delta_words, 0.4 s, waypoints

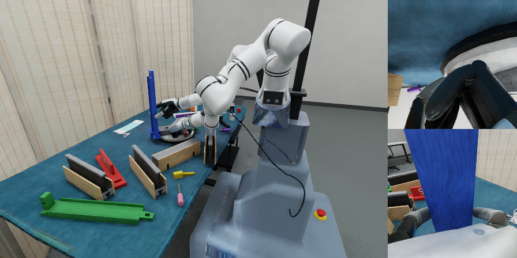R -198 332 934, -80 30 -52, -52 7 85, 61, tips -4 84 134, -14 135 153, -15 87 76, -34 79 72, -51 80 66. L -46 452 961, 38 71 59, -84 0 55, 18, tips 1 94 119, 21 115 148, 21 87 84, 37 78 73, 54 80 67. Camera 486, 0 40 92, 100 1 0

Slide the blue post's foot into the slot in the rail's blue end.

R right 4 near 16 tipnear 1 ccw 1 close 46t500500500i500500500 L close 18t500500500i500499500
